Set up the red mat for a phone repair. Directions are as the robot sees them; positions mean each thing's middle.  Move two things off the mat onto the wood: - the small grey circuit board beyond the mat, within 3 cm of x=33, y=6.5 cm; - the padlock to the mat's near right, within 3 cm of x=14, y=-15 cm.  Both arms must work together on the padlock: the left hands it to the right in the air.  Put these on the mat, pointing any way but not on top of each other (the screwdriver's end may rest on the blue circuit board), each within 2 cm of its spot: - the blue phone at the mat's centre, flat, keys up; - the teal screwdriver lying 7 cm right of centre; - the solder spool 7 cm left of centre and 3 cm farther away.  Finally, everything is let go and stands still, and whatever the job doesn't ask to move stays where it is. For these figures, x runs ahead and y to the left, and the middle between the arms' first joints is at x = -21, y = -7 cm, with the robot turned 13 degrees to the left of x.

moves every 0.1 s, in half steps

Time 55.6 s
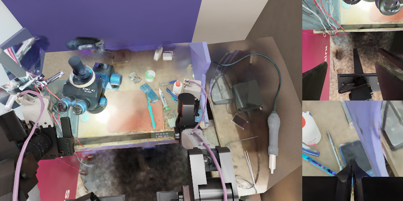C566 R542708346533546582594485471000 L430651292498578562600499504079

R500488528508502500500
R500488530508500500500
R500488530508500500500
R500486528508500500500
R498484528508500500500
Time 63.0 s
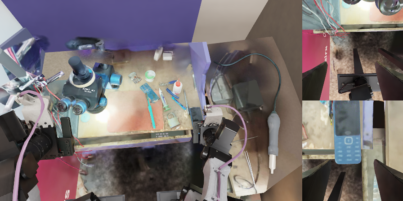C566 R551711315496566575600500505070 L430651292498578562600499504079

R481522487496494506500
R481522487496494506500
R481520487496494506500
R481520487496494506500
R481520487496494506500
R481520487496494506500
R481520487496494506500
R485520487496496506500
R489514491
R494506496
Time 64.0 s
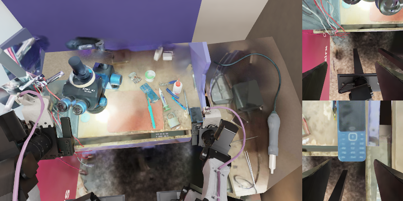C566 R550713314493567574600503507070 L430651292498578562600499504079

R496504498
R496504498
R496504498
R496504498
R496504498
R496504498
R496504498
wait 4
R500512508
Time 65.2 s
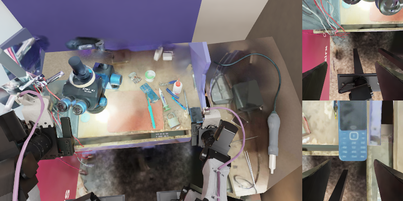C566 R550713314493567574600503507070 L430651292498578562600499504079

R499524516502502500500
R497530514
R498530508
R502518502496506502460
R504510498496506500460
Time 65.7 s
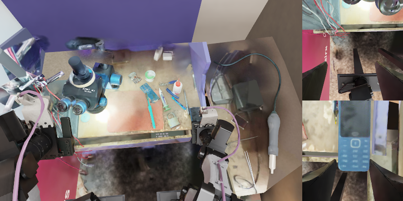C566 R549718317491566574600503509051 L430651292498578562600499504079

R506504498498506500460
R506504498498506500460
R506504498498506500460
R506504496498506500460
R512458505502506496490
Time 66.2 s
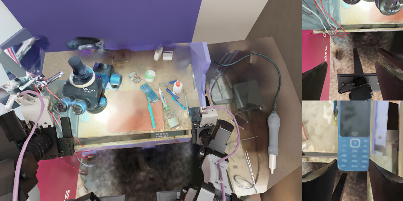C566 R549718317491566575600503509050 L430651292498578562600499504079

R519414513508504494490
R523380519512504493490
R528358532521502489490
R500376532519504491490
R470402528514506495490
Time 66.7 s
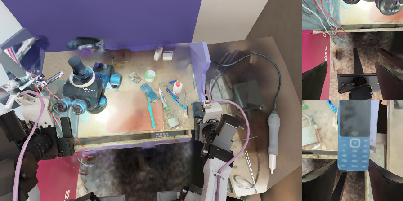C566 R547702317491565575599501510050 L430651292498578562600499504079

R473436520508506496490
R467460520506512500490
R457472521506516500490
R439478522506516502490
R459480520506518502490
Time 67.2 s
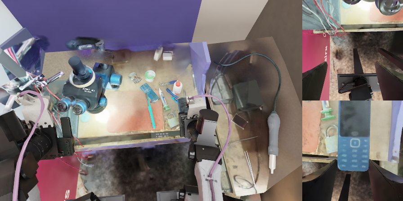C566 R533698319488564576599502514050 L430651292498578562600499504079

R461488518504520502490
R453490519504522500490
R441494520502520502490
R461492518502522502490
R464486524504524502490
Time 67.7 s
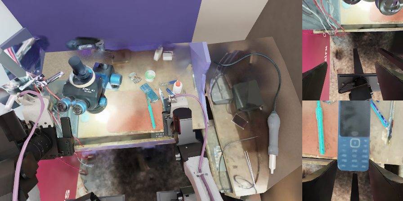C566 R519700320487566574599503514050 L430651292498578562600499504079

R452476533508522502490
R438472538510520503490
R454464539512520503490
R453462541512522503490
R445462543512522505490
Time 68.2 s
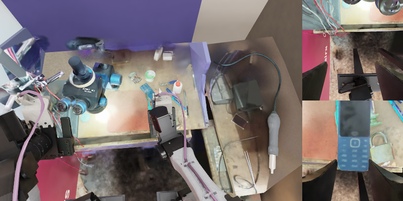C566 R505703322490568572599503511050 L430651292498578562600499504079

R429464544512520505490
R447464541514518505490
R447468541514520505490
R441472541512520503490
R425476544510518503490
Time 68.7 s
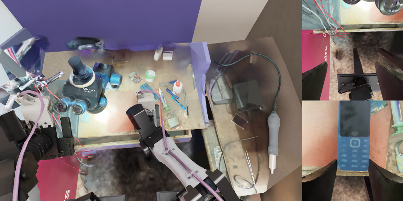C566 R492704325491569572600503509050 L430651292498578562600499504079

R444472539510516503490
R460494534510516503490
R470510530510516501490
R468520528508514500490
R472514526510514501490
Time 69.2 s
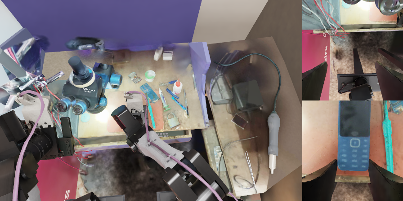C566 R482710326494570571600502507050 L430651292498578562600499504079

R478494531512514503490
R488488527512512503490
R496488528512512503490
R499490524512510503490
R503498518508510500490
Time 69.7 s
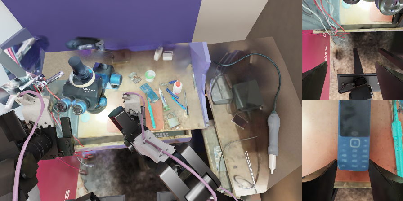C566 R478714328494569572600503506050 L430651292498578562600499504079

R507502512506510498490
R511508509504510496490
R511508509504508496490
R514508507504508496490
R513504509504508496490
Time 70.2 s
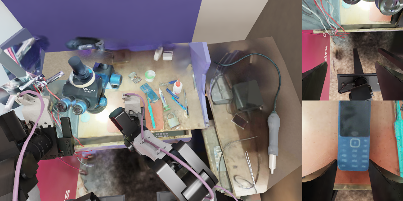C566 R478716328494569572600503506050 L430651292498578562600499504079

R511500509506508496490
R511498509504508496490
R511498509504508496490
R511498509504508496490
R511498509504508496490
R511498509504508496490
R511498509504508496490
R511498509504508496490
R512498507504508496490
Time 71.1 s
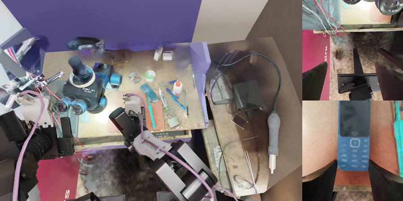C566 R479717328495569573600502504050 L430651292498578562600499504079

R510496507504506498490
R506496504
R504496504
R502496504
R502496502
R502496502
R502496502
R502496502
R502496502
R502496502
R500496502
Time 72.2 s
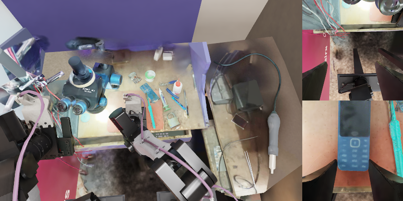C566 R480717329497568574600501503050 L430651292498578562600499504079

R500496502
R500496502
R500496502
R500496502
R500498502
R500498504
R500500504500502500516
R500500502500502500516
R500500502500500500514
hold
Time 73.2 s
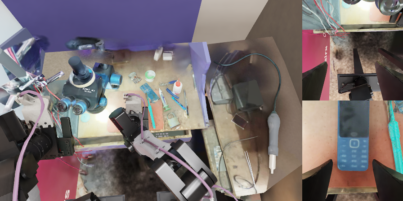C566 R480716329498567574600501502065 L430651292498578562600499504079

hold
hold
R492454506502500502500
R485408513508500506500
R489368543515496511500
R496344572523494515500
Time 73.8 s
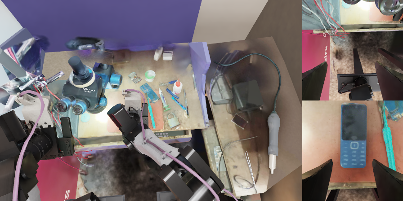C566 R480709330498567574600502501065 L430651292498578562600499504079

R511400583520490507500
R517460581514486499500
R515502579510482495500
R505512556502482492500
R507504557504482494500
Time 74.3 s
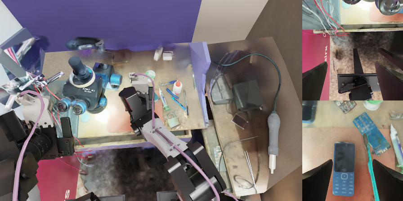C566 R485700346495558582600504503065 L430651292498578562600499504079

R506486570512480499500
R513480587516482499500
R515484587514480497508
R513486585514480497508
R513484585514478497505
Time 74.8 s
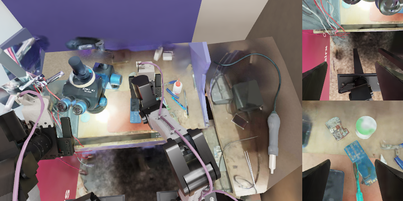C566 R491699361491549587600504508073 L430651292498578562600499504079

R511482585514478497500
R511482587514478497500
R509482585516480499500
R504508572512482499500
R497528556506482498500
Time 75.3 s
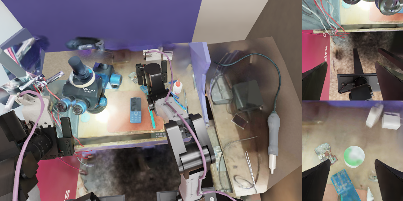C566 R497698378486539591599503514073 L430651292498578562600499504079

R491542544502484498500
R490536535502486498500
R490516529504488500500
R489510521504490500500
R489508517502492500500
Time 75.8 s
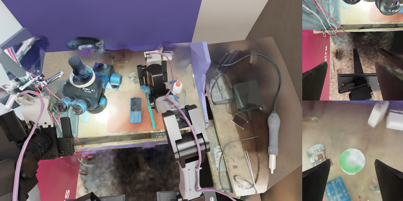C566 R497706382483540590599503517073 L430651292498578562600499504079

R489512513500492500500
R489512513500492500500
R489512513502494500500
R489510513502494500500
R489512511500494500500
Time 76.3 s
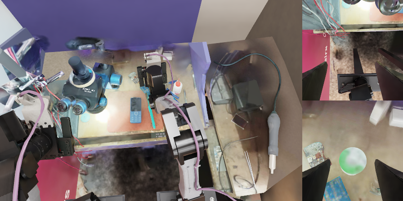C566 R496710383483541590598503517073 L430651292498578562600499504079

R489510509500494500500
R489504511502494500500
R489498511502494500500
R489498509502494500500
R489498509502494500500
R489498509502494500500
R491500509500494500500
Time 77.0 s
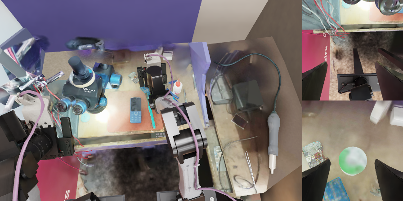C566 R496710383483541590598503517073 L430651292498578562600499504079

R491500509500494500500
R492498508502494500500
R492496508
R492498508
R492498506
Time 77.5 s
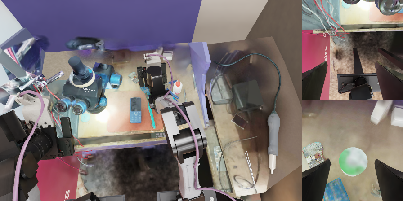C566 R496711383483540590598503518073 L430651292498578562600499504079

R492498506
R494498506
R494498506
R492498506
R494498506
R494498506
R494498506
R494498506
R494498506
R494498506
R496498506
R498496504
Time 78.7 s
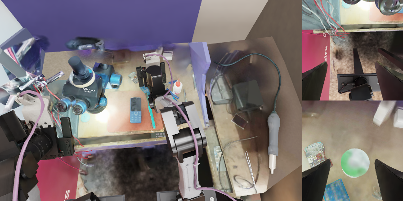C566 R495711384481540590598503520073 L430651292498578562600499504079

hold
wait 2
R501512512
R503528520
R503540520
R505544514
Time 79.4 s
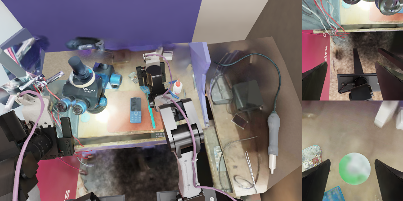C566 R495714386480539590598503520073 L430651292498578562600499504079

R504526508498500498460
R502508504498500498460
R502496504500500500460
R502496502500500500460
R502498502500502500460
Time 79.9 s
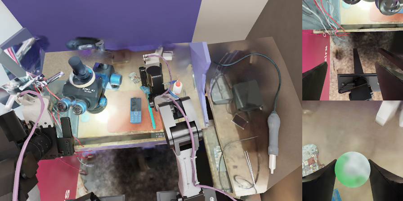C566 R495717387480540589598502521050 L430651292498578562600499504079

R502498500500502500460
R503468482498500500490
R504438462496500500490
R490426439500492500490
R472422428506486502490
